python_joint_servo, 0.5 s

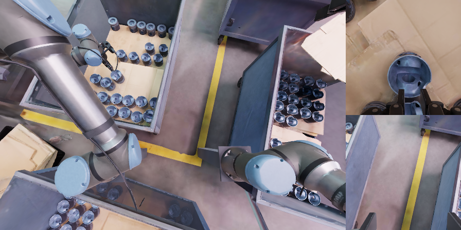R joints -74 -55 -111 -78 84 16, 376 -372 744, 46 1 -89, -2 -100 -2, 87. L joints -66 -142 -97 -31 92 69, 638 454 161, 0 0 -100, -71 -70 0, 23. Camera 100 -1 961, 22 0 -97, 0 -100 0
right.servo_j([-1.287, -0.960, -1.943, -1.363, 1.463, 0.275])
right.gripper.move(0.087)
left.servo_j([-1.151, -2.477, -1.687, -0.538, 1.601, 1.208])
left.gripper.move(0.023)

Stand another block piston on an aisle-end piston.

right.gripper.move(0.088)
left.servo_j([-1.137, -2.589, -1.531, -0.589, 1.604, 1.258])
